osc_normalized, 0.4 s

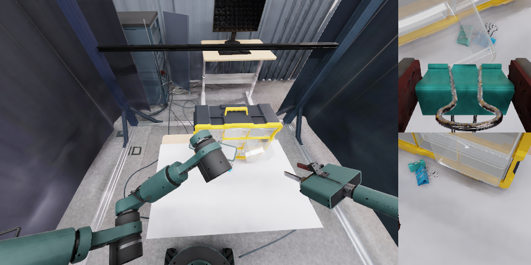R 470 -359 270, 68 36 -64, 47 -88 0, 62. L 552 -79 260, 39 -26 -88, -38 -92 10, 40. Base. Camera 261 -2 754, 63 0 -78, 0 -100 0

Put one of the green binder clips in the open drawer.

[0.000, 0.000, 0.000, 0.000, 0.000, 0.000, -0.43, 0.298, 0.116, -0.128, 0.151, 0.063, 0.546, 0.33, 0.000, 0.000, 0.000]
